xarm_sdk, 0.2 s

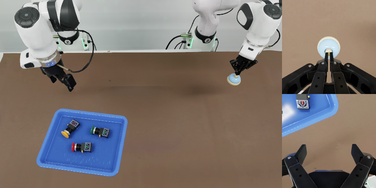R 481 -319 159, -1 0 -100, -52 -85 0, 87. L 349 487 63, 2 1 -100, 12 -99 -1, 6. Camera 1014 -17 884, -55 2 -83, 3 100 1
right.set_servo_cartesian([480.8, -319.1, 158.8, 179.9, 0.3, -31.2])
right.set_gripper_position(843)
left.set_servo_cartesian([348.5, 487.1, 63.4, -179.7, -1.4, 6.7])
left.set_gripper_position(62)

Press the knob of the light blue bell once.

right.set_servo_cartesian([480.7, -319.2, 159.0, 179.9, 0.3, -31.2])
right.set_gripper_position(850)
left.set_servo_cartesian([355.2, 490.0, 46.1, -179.8, -0.1, 6.9])
left.set_gripper_position(60)
